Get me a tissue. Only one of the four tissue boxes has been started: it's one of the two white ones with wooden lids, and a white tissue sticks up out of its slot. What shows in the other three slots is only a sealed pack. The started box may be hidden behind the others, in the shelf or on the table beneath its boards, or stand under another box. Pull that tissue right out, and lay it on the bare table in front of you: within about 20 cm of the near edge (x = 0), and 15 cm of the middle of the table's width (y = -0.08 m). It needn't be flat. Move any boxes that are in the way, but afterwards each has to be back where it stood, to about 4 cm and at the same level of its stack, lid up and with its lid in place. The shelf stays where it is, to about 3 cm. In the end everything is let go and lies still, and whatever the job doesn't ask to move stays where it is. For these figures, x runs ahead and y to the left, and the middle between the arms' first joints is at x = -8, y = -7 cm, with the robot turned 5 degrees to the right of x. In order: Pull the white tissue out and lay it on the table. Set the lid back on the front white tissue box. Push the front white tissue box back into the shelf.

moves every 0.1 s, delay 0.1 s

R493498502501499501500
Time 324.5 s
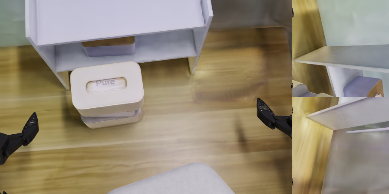C575 R582724317470558576594503535093e581715199 L422723307519557580597500476093e436714188

R485497505502498501500
R465491511505494503490
R449487515508492504490
R436485518510490506483e491502501
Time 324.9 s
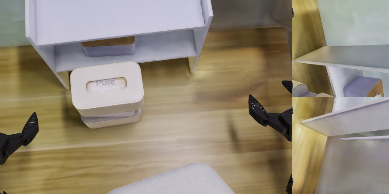C575 R574722320465554577592503539089e579715200 L422723307519557580597500476093e436714188

R430484519510488507487e497501503
R431485518509488506483
R429485520510488506488
R427484520510488506484
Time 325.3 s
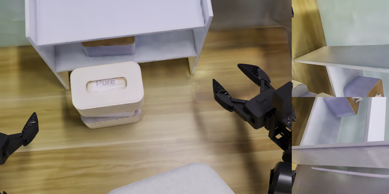C575 R547715328450538577584503554071e575716202 L422723307519557580597500476093e436714188

R428485519509488506489e504504520
R429486522509489506485e509504527
R432490523509490504490
R442497524506492503493
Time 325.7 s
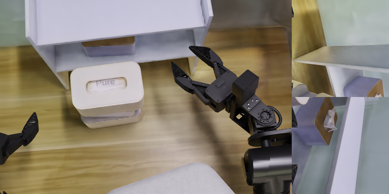C575 R519708337436523573575501566054e574718211 L422723307519557580597500476093e436714188

R452503524503495502500
R470504518502498501500e508500526
R479502511e517498520
R492503505
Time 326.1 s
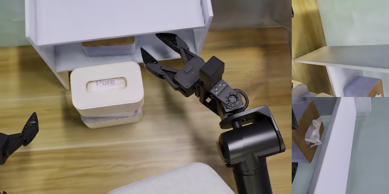C575 R502709345431518571572500570050e573719221 L422723307519557580597500476093e436714188

R495500501
hold
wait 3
R494502504
R489503508
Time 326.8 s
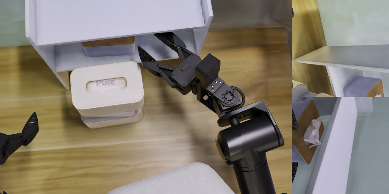C575 R501709346431518570571499570050e575718224 L422723307519557580597500476093e436714188

R480504516e503498523
R474505522e503496531
R474506523
R475505521
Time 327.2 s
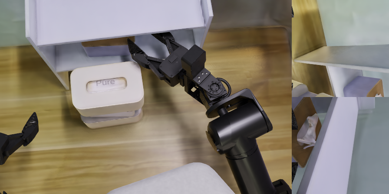C575 R492711354431518570571500570050e574717233 L422723307519557580597500476093e436714188

R480503517
R485503513e507494521
R488502512e513493522
R489504512
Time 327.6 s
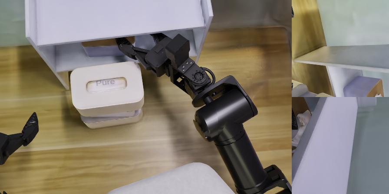C575 R486713360431518570572500570050e572716240 L422723307519557580597500476093e436714188

R488502509
R490502508
R494500505500499501460e511494514
R498499502500499501460e517493513
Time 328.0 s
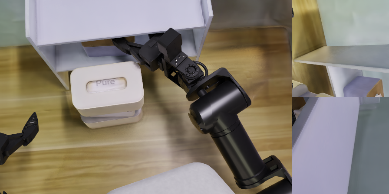C575 R482713362431517570571500570046e573714245 L422723307519557580597500476093e436714188

R501501501501500499460
R499500500500500499477
R499500499500500500490e509496506
Re511495507
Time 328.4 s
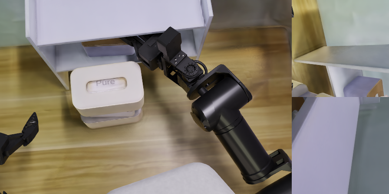C575 R482713363431517570571500570003e577713248 L422723307519557580597500476093e436714188

R500498499502499501500
R500494499503500503500
R502491499504500505497
R503490498505500506497e511499497
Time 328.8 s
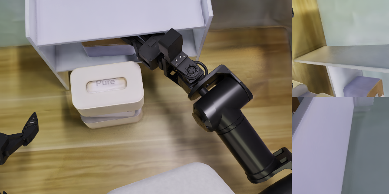C575 R481710362429511570570499571003e580712248 L422723307519557580597500476093e436714188

R509491494505501506497e516499494
R514495488504501504497
R516497483502500503497
R519497482501500503497
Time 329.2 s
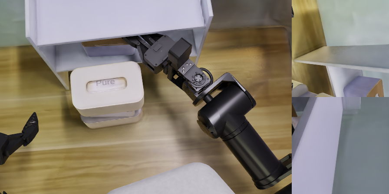C575 R485707359429503570570499571003e584713244 L422723307519557580597500476093e436714188

R523496481
R525498478
R527498475
R528498473
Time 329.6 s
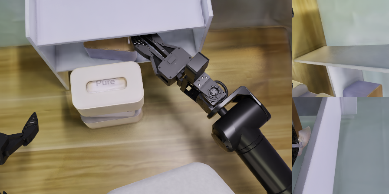C575 R493706351429501570570500571003e592712236 L422723307519557580597500476092e436714188

R529496473
R529494473498501499497
R529490473496501497497
R527485473495501495497e530482479
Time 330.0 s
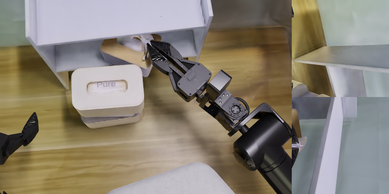C575 R504705340429504570570500571003e603709226 L422723307519557580597500476092e436714188

R520485480496500496497e521486485
R512487487
R506495494
R501497497
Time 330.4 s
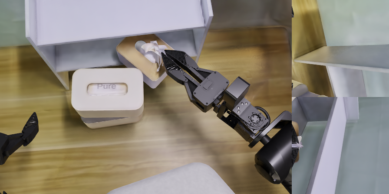C575 R512701333429510570570499571003e611704220 L422723307519557580597500476092e436714188

hold
hold
hold
hold
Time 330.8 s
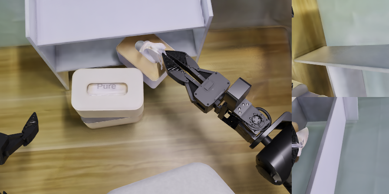C575 R512700333429510570570499571003e611704220 L422723307519557580597500476092e436714188

hold
hold
hold
hold
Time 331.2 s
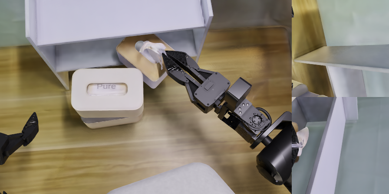C575 R512700333429510570570500571003e612704220 L422723307519557580597500476092e435714189

hold
L503493500501501500491
L506486499501502499491
L513469499503504499468
L518456500505506499472
L532460508506507499462
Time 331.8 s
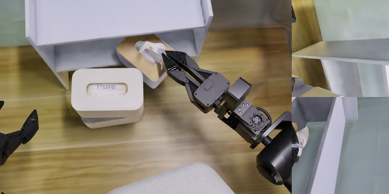C575 R512700333429510570570500571003e612704220 L426716306524555580596498472073e433714192

L543471515505507500475
L560486522504507499472
L568494528505507499481
L574500528504508497475
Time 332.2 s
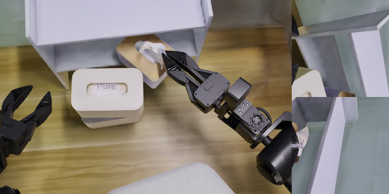C575 R512700333429510570570500571003e612704220 L443707313530550581594500465036e430716202

L574502528503507497483
L571503529503507498480
L570503530503507498487
L556506532502505499486
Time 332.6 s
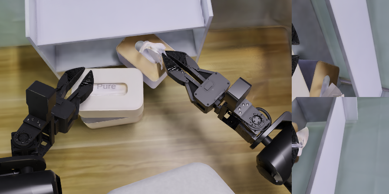C575 R512700333429510570570500571003e612704220 L470707325537545581591500458011e441719213

L545508534502504499492
L531511536
L525514536
L517510527500501500500
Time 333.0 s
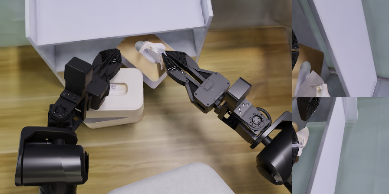C575 R512700333429510570570500571003e612704220 L485711340541542581589500454000e449719221

L511506517e495498513
L505502508e492498507
L498501504
L498500502
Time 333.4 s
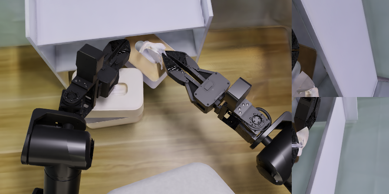C575 R512700333429510570570500571003e612704220 L490713346542542580588500453000e449718226

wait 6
L500503500
L500505500
L500505499
L500505499e490500498
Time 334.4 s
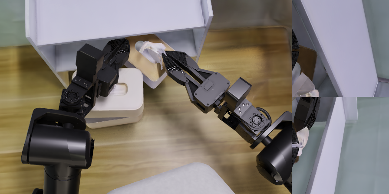C575 R512700333429510570570500571003e612704220 L489714346542542580588500453000e448718226

L500505500e487500498
L498506500
L499505500
L501505499
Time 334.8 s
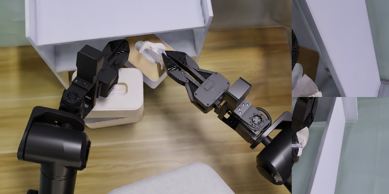C575 R512700333429510570570500571003e612704220 L489715346542542581589501454000e446718225

L501505499
L501505499e487499499
L501505499e485499499
L497505499
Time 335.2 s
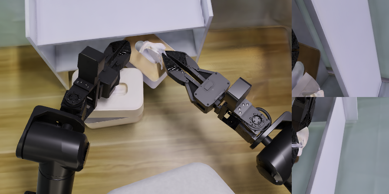C575 R512700333429510570570500571003e612704220 L490716346542542581589500453000e444718224

L500500500500500500500
hold
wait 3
R500494500499500499498
R501488500
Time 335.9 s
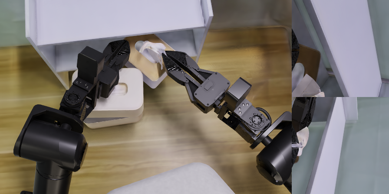C575 R512700333429511570570500571003e612703220 L489716346542541581589501454000e442718225

R502477500500501499498
R503474500499501498498
R502475500
R503480501
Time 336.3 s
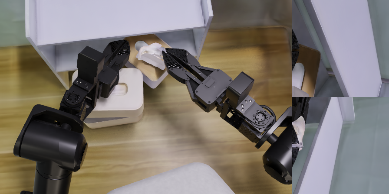C575 R512693332430514570571501571003e613703224 L489716346542541581589501454000e442718225

R502491501
R501496501
hold
hold
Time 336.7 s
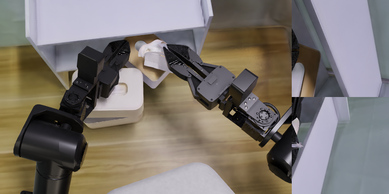C575 R512689332430513570571500571003e613702225 L489716346542541581589501454000e442718225

hold
hold
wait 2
R502502493
R504504486500501500498
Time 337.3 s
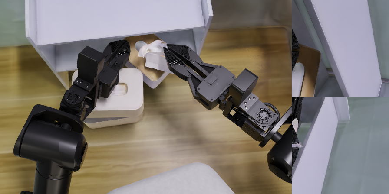C575 R512689332430513570571500571003e614702223 L489716346542541581589501454000e442718225

R507513467501503502498
R509519452503505503498
R505542443498502500498
R502555443495499498498
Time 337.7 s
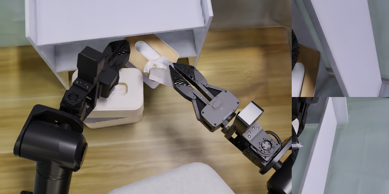C575 R516695316434508574574498567003e617697205 L489716346542541581589501454000e442718225

R498565450493497496498e501479456
R496572456491495494498e497486469
R495571460491495493498
R495569460492495493498
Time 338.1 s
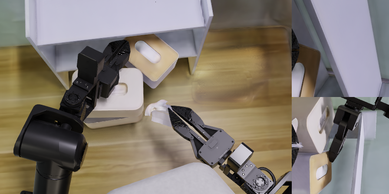C575 R516717301431517570571498570003e618691191 L489716346542541581589501454000e442718225

R494568459492494494498
R495569459492494494498
R496567461492494493498e490503490
R496565462491494492498e488506491
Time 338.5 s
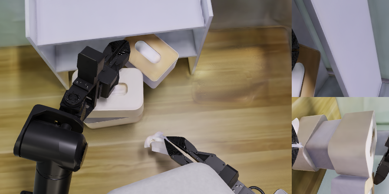C575 R514746284428532561564498577003e617690188 L489716346542541581589501454000e442718225

R498553469492495493498
R499545474493495494498
R499535479496497496498
R499530479
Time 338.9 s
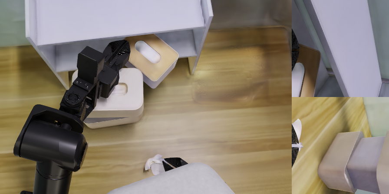C575 R514763274428543554560499580003e614691186 L489716346542541581589501454000e442718225

R498522483
R499518486
R499509493
R499504496
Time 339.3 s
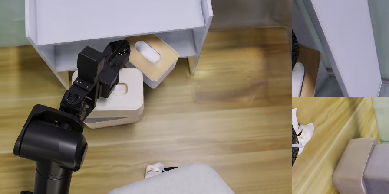C575 R514771269428544553559499580003e612692185 L489716346542541581589501454000e442718225

hold
hold
hold
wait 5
R500500500500499500540
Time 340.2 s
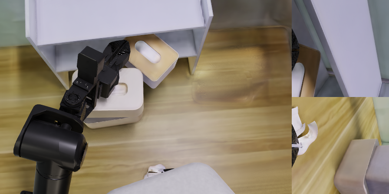C575 R514772268428544553559500581003e612693185 L489716346542541581589501454000e442718225

R500500500500499500540
R500500500500500500537
R501500500500500500519
R500493500500500500508
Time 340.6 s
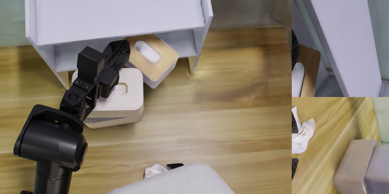C575 R513772268427544553559500581041e612692185 L489716346542541581589501454000e442718225

R500487500
R502473505
R504465509
R509461527503501502489
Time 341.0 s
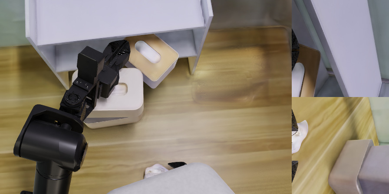C575 R514765269428544553559500581046e614690185 L489716346542541581589501454000e442718225

R513464541503502504489
R518466553504503503480
R518462558505503503485e500509513
R518461560505502504479e498512515
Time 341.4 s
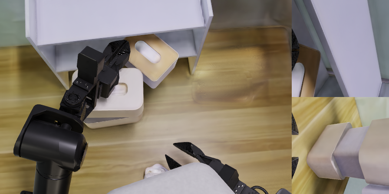C575 R518751285427539556561501579031e618689189 L489716346542541581589501454000e442718225

R518460560505503504486
R517463558505503503484
R514464555505503503490
R505471549504502503488
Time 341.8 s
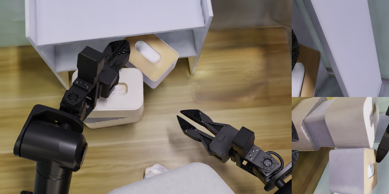C575 R524737307427533560564501577009e617694197 L489716346542541581589501454000e442718225

R497477543503502502493
R487484536e483522526
R480487532502501502500e480523526
R483490522
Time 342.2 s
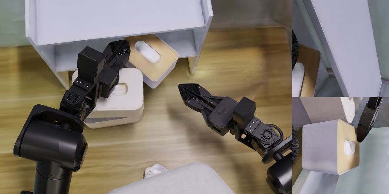C575 R522730323428529563566500576000e613701207 L489716346542541581589501454000e442718225

R489494515
R495498507
R498499503
hold
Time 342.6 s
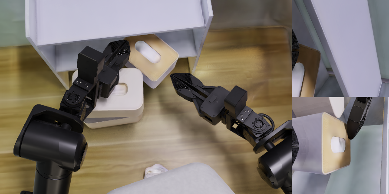C575 R518727328427528563566500575000e610705213 L489716346542541581589501454000e442718225

hold
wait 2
R497500505 L498494498
R495500509 L497488495
R493499516 L493481489
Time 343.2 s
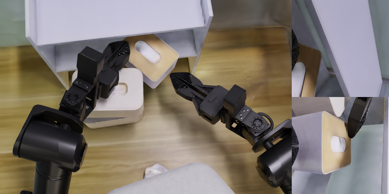C575 R517728329428528563566500575000e609705214 L489716345542543580589500454000e442718225

R493499521 L490476484
R491498523 L481474470e483500486
R490499523 L473476457e479500476
R488499522 L455478457502495501500
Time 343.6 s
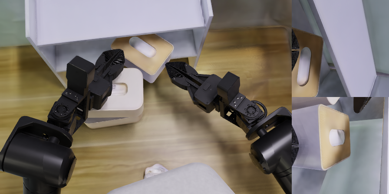C575 R514728337428528563566500575000e605708221 L485709335543543579588499453000e439718221

R488499522 L447482459502493501500
R489498518 L439488466501490500500
R490498514 L435493473500488500500
R494499507 L442495480500489501500
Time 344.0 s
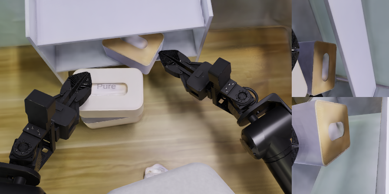C575 R510728345428528563566500575000e601710229 L464704319535543583592499461000e434717207

R497500502 L452496484501490501500
L468496489501493500500
L476497494501495501500
L487496499
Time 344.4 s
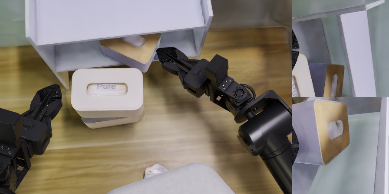C575 R509727346428528563566500575000e600710230 L449703313526543586596499472000e433716197

L495496500
L499496501
L499496501
L499496501
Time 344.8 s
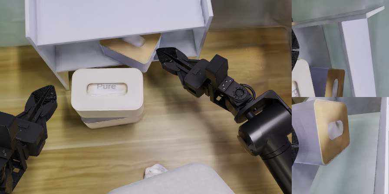C575 R509727346428528563566500575000e600710230 L447703312525543587596500473000e432715195

L500496501
L500497501
L500498501
hold
